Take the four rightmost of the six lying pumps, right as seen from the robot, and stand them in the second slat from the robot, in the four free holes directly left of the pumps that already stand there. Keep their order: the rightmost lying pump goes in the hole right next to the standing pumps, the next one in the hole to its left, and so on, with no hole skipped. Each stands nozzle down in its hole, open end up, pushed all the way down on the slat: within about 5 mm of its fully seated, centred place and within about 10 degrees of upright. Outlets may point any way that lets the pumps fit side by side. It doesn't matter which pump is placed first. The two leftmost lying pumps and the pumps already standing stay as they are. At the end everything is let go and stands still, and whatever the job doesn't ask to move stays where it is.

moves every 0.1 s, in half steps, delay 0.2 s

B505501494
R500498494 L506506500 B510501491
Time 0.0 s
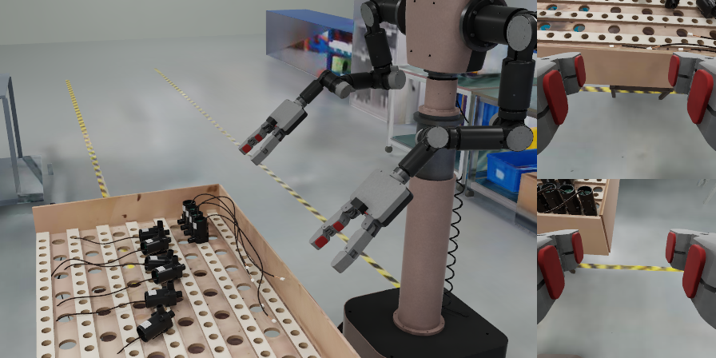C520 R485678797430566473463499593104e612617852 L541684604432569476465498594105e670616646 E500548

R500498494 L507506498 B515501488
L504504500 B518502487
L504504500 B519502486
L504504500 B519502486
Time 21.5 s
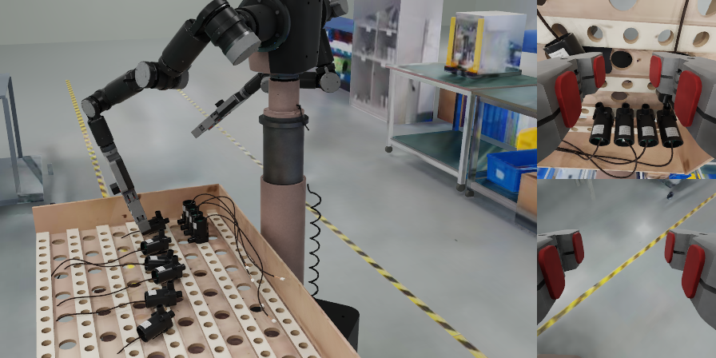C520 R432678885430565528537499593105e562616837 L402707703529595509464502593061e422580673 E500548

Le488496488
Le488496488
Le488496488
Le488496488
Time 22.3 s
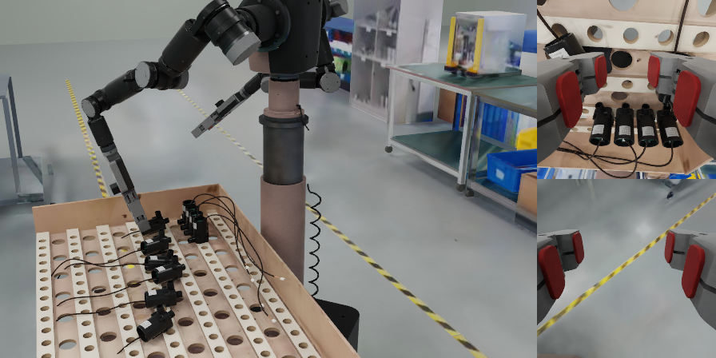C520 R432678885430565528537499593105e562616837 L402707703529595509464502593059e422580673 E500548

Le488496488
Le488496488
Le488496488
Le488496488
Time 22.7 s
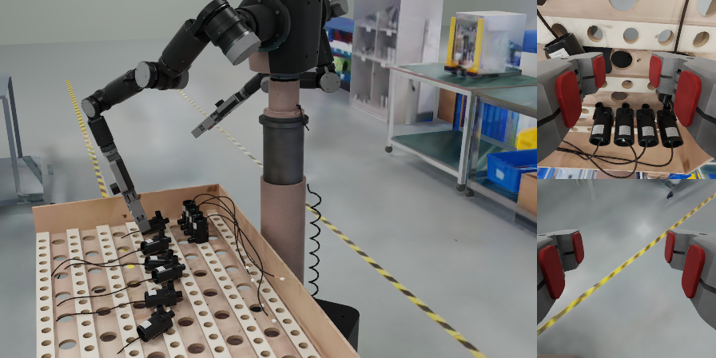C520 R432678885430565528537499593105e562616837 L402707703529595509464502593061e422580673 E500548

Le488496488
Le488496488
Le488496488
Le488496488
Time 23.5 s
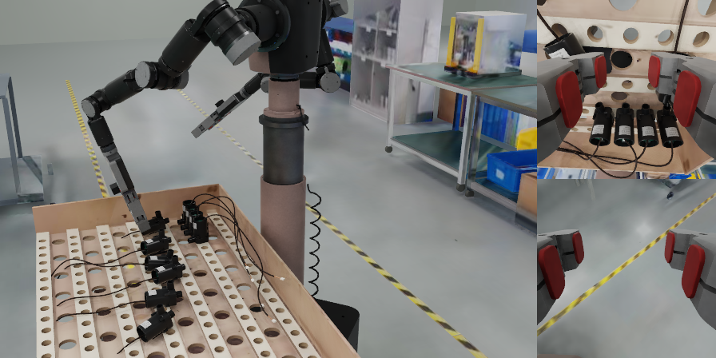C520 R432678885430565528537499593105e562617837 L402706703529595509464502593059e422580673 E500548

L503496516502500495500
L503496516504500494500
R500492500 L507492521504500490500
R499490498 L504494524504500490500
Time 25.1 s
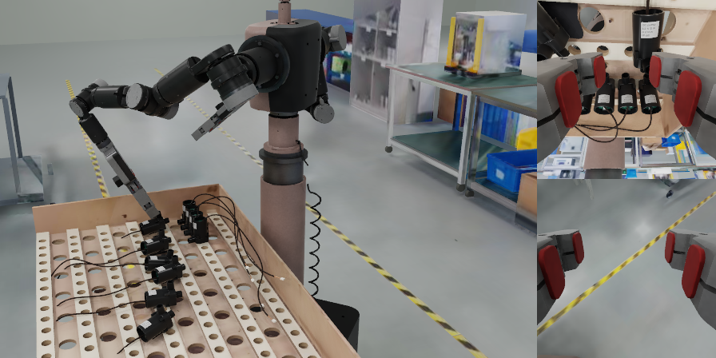C520 R432681885430565529537499593105e554645844 L408701717544588519464498593061e415596672 E500548

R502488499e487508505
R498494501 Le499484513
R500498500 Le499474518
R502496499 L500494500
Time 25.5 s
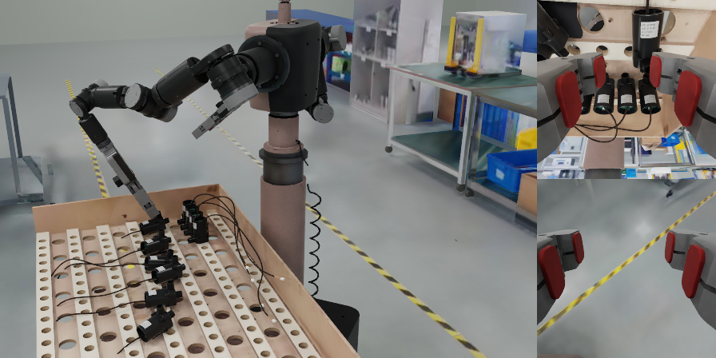C520 R432679885430566529538500593105e553645844 L407701716544588518464499593059e414596671 E500548

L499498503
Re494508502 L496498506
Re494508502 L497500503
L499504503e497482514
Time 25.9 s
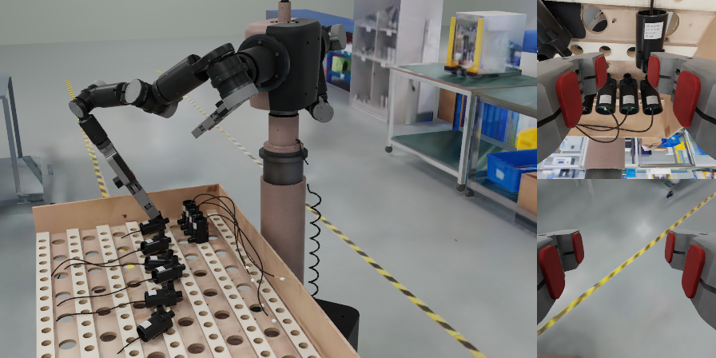C520 R433679885430566529538500593105e553645844 L407700716544588518464499593059e414593672 E500548

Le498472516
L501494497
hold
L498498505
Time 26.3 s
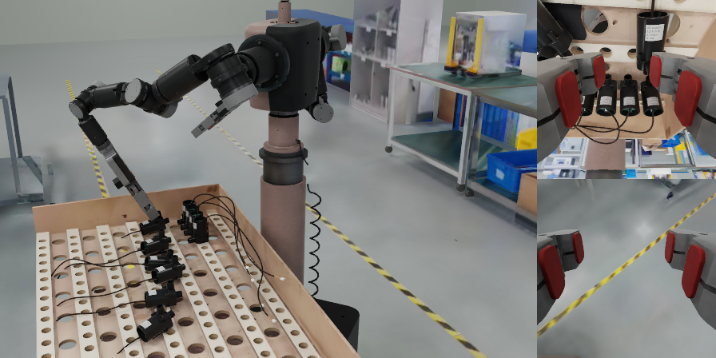C520 R432678885430565528537500593105e553645844 L407701716544588518464499593061e414593672 E500548

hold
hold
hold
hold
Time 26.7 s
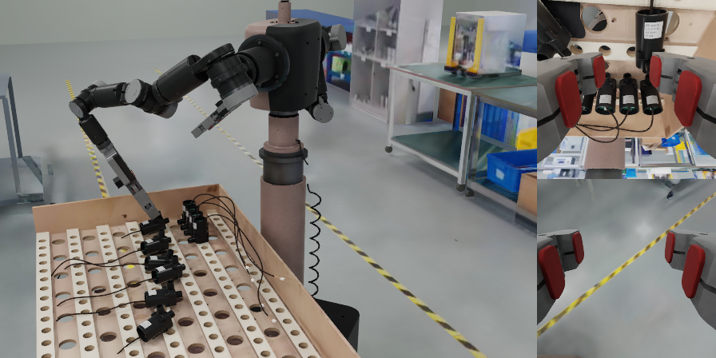C520 R432678885430565528537500593105e553645844 L408701716544588518464499593059e414593672 E500548

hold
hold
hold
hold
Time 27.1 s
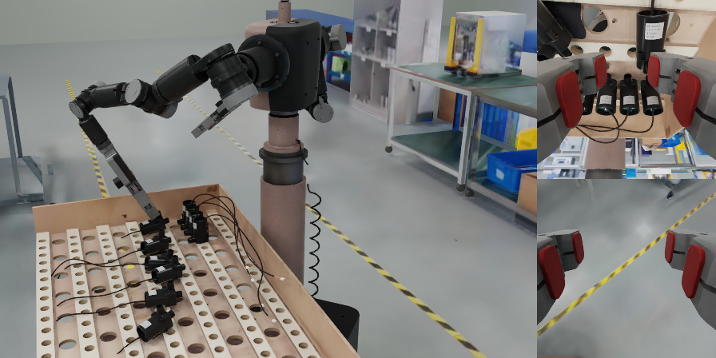C520 R432678885430565528537500593105e553645844 L408701716544588518464499593059e414593672 E500548

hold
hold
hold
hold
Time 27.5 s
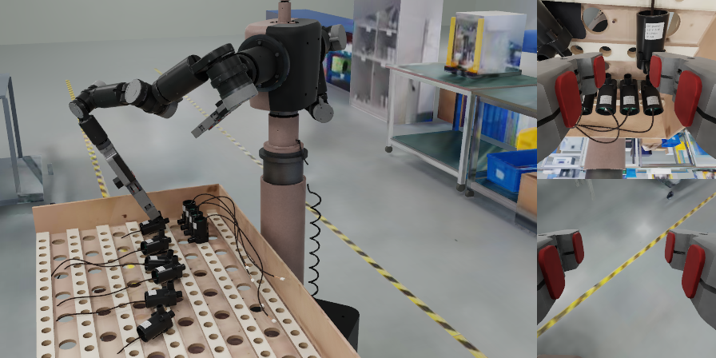C520 R432678885430565528537500593105e553645844 L408701716544588518464499593061e414593672 E500548

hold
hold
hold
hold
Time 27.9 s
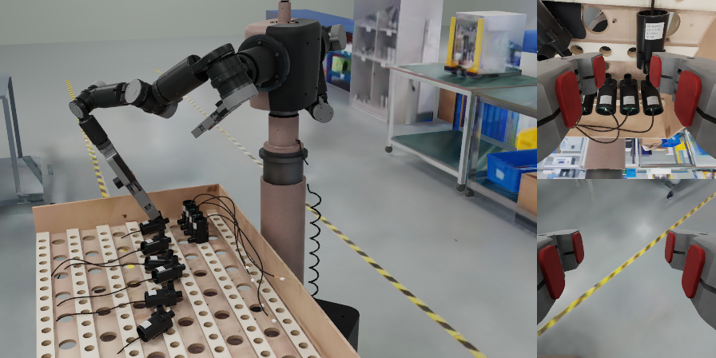C520 R432678885430565528537500593105e553645844 L408701716544588518464499593059e414593672 E500548

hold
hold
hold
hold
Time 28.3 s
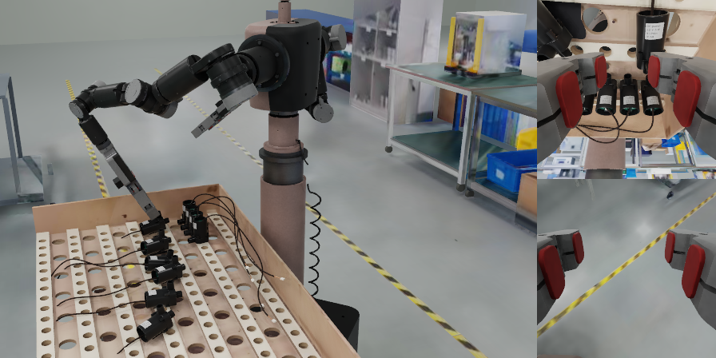C520 R432678885430565528537500593105e553645844 L408701716544588518464499593059e414593672 E500548

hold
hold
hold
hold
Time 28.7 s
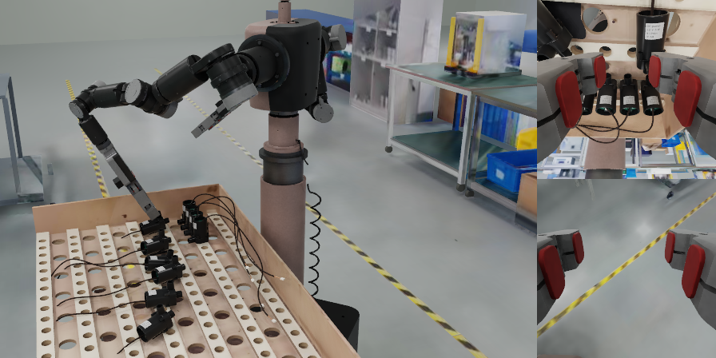C520 R432678885430565528537500593105e553645844 L408701716544588518464499593060e414593672 E500548

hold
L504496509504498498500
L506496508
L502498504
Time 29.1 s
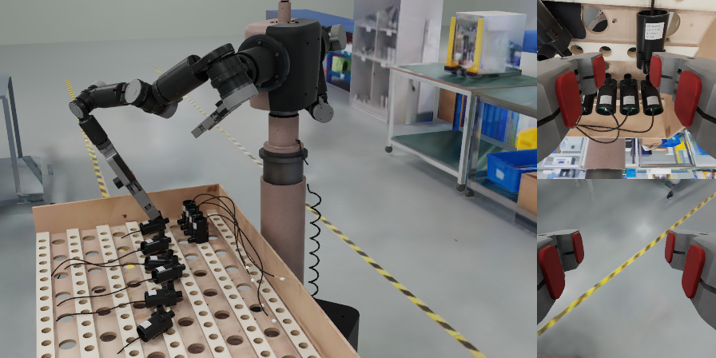C520 R432678885430565528537500593105e553645844 L408701716544588519464499593059e414593672 E500548

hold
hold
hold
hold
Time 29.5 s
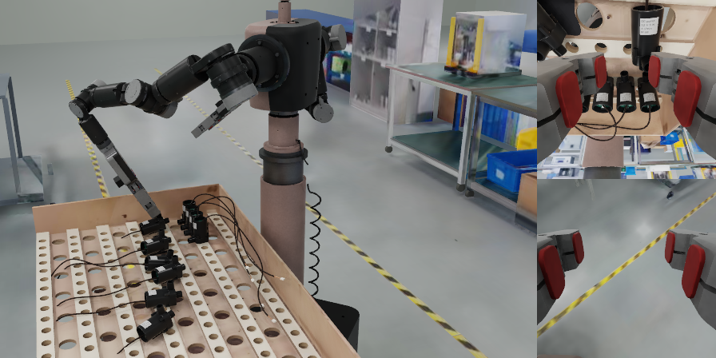C520 R432678885430565528537500593105e553645844 L408700718544587520463497593059e414593672 E500548

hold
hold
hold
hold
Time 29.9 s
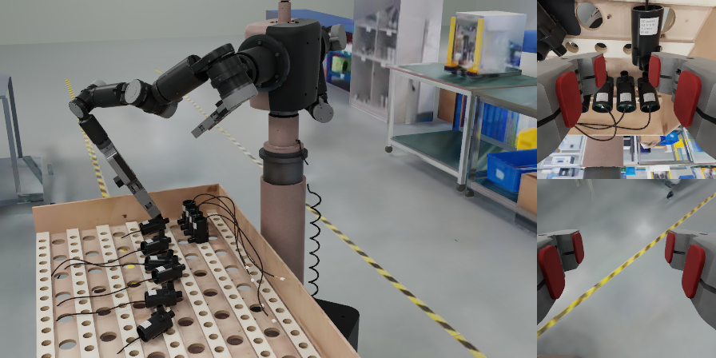C520 R432678885430565528537500593105e553645844 L408700718544587520463497593060e414593672 E500548

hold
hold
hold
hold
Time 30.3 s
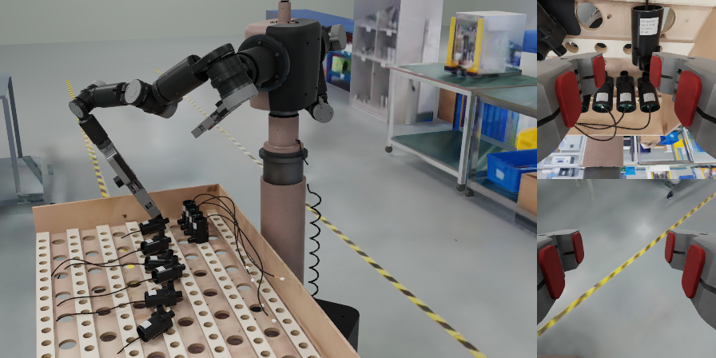C520 R432678885430565528537500593105e553645844 L408700718544587520463497593060e414593672 E500548

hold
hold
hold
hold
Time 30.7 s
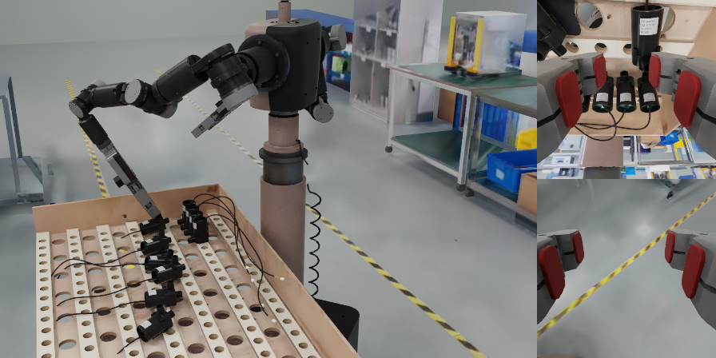C520 R432678885430565528537500593105e553645844 L408700718544587520463497593058e414593672 E500548

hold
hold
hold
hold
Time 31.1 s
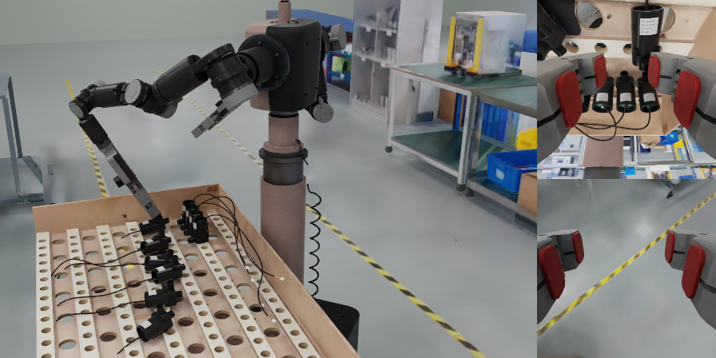C520 R432678885430565528537500593105e553645844 L408700718544587520463497593059e414593672 E500548

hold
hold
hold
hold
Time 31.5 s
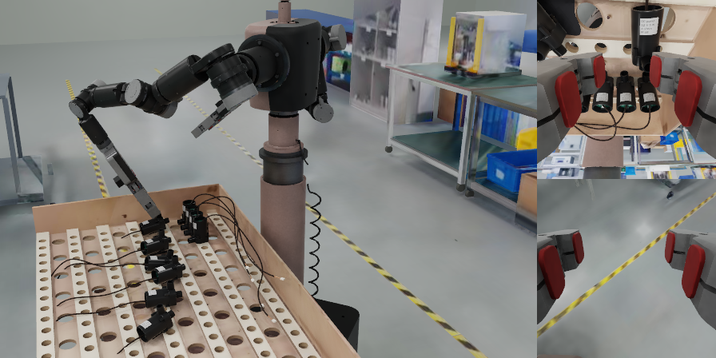C520 R432678885430565528537500593105e553645844 L408700718544587520463497593061e414593672 E500548

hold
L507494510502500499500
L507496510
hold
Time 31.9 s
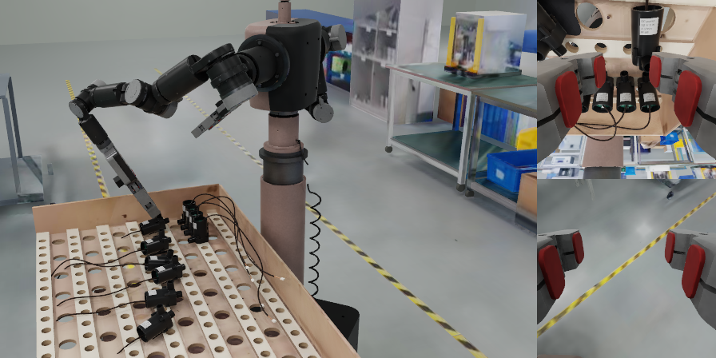C520 R432678885430565528537500593105e553645844 L408700718544587520463497593059e414593672 E500548

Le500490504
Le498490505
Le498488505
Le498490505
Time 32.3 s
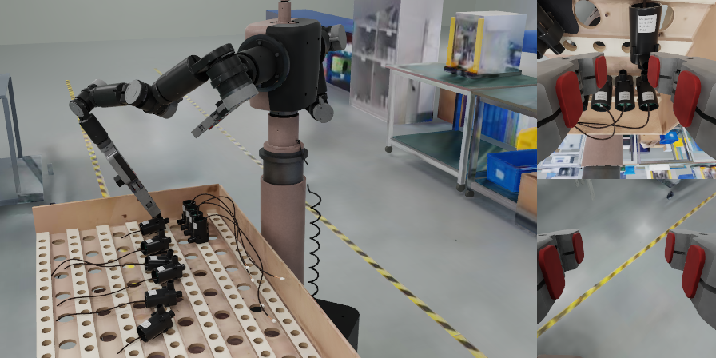C520 R432678885430565528537500593105e553645844 L408700719545587521463497593059e414594672 E500548

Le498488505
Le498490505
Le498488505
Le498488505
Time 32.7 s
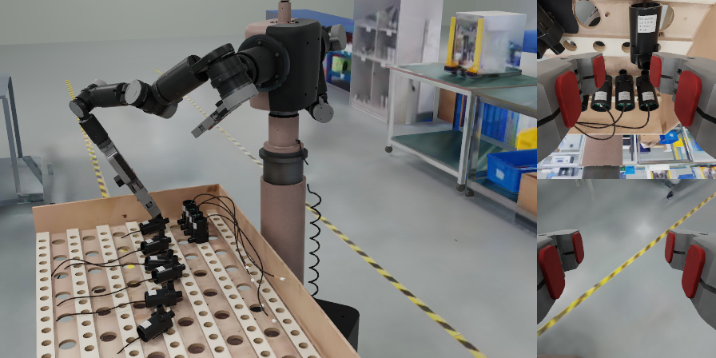C520 R432678885430565528537500593105e553645844 L408700719545587521463497593061e414594672 E500548

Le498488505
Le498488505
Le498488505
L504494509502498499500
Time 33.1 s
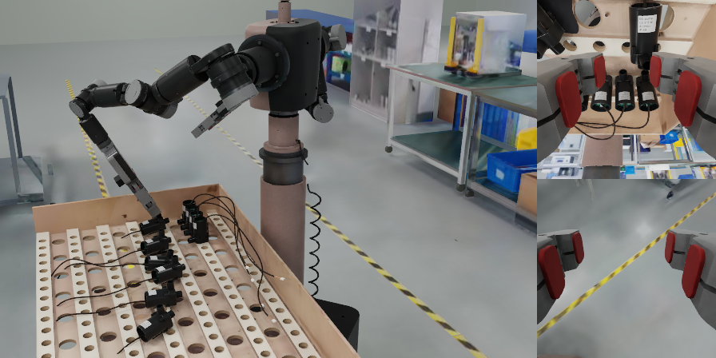C520 R432678885430565528537500593105e553645844 L408700719545587521463497593059e414594672 E500548

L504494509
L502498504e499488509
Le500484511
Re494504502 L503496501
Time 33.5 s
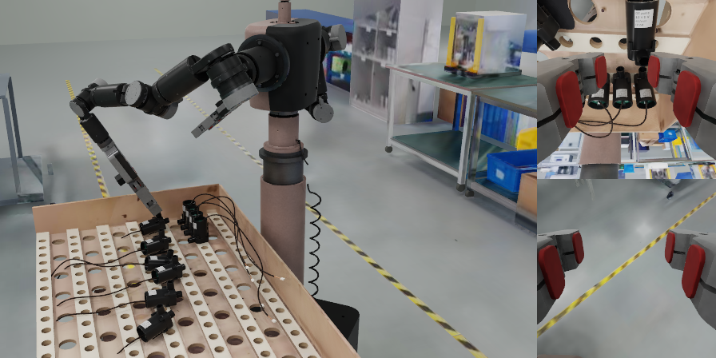C520 R432678885430565528537500593105e553645844 L409699720545587522462496593059e414595672 E500548

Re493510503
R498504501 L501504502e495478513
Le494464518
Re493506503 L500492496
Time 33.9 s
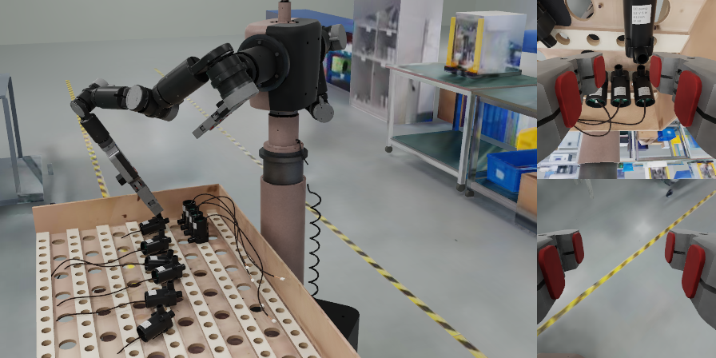C520 R432678885430565528537500593105e553645844 L409700720545586522462496592060e415597671 E500548

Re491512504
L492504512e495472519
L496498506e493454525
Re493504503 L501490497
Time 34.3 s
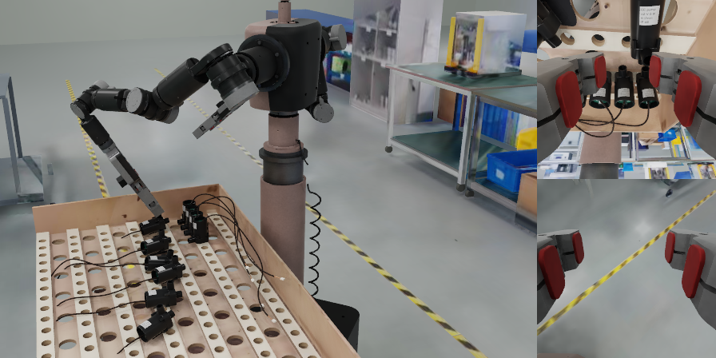C520 R432678885430565529538500593105e553645844 L410700720546586522462497592058e415598670 E500548

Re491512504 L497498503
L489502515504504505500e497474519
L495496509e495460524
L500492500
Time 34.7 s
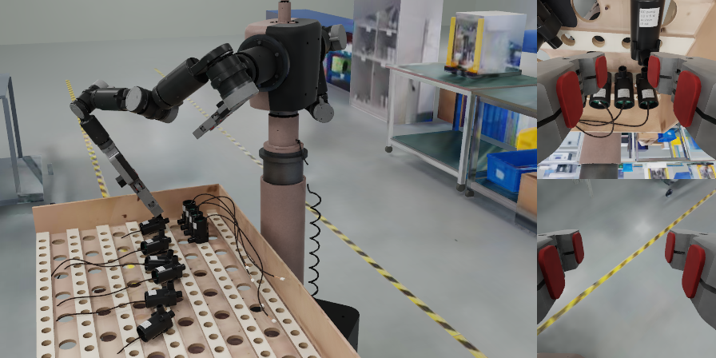C520 R433678885430566529538500593106e553645844 L410700719546586521462497592059e415597671 E500548

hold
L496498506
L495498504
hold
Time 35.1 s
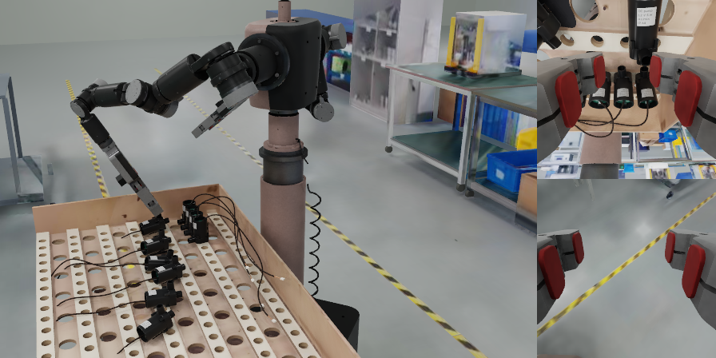C520 R432678885430565529537500593106e553644844 L410699720546587521463497593061e414593673 E500548

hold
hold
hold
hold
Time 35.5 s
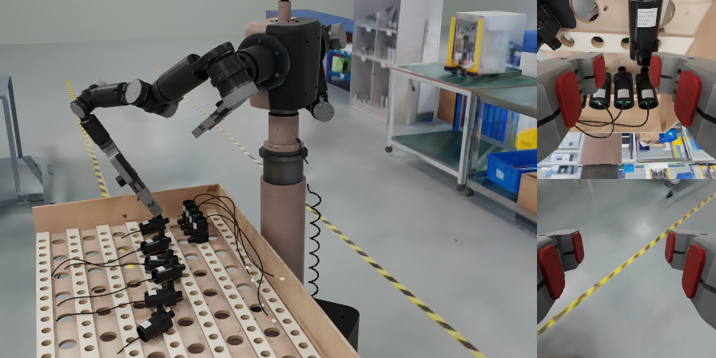C520 R432678885430565529537500593106e553644844 L410700720545587521463497593059e414593673 E500548

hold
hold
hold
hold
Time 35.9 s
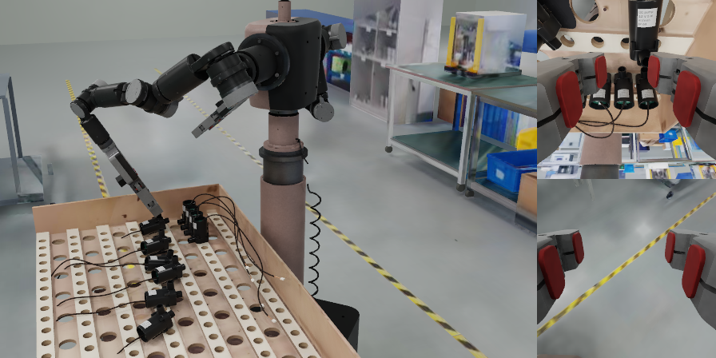C520 R432678885430565529537500593106e553644844 L410700720545587521463497593059e414593673 E500548

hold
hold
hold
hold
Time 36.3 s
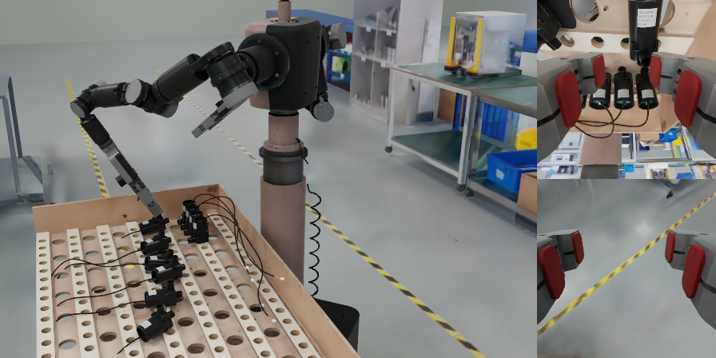C520 R432678885430565529537500593106e553644844 L410700720545587521463497593061e414593673 E500548

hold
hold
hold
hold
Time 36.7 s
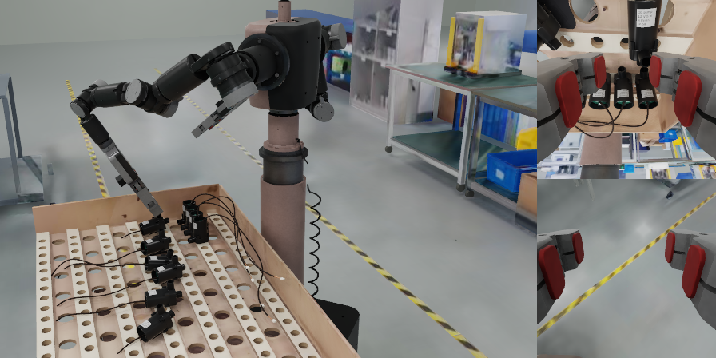C520 R432678885430565529537500593106e553644844 L409700720545587521463497593059e414593673 E500548

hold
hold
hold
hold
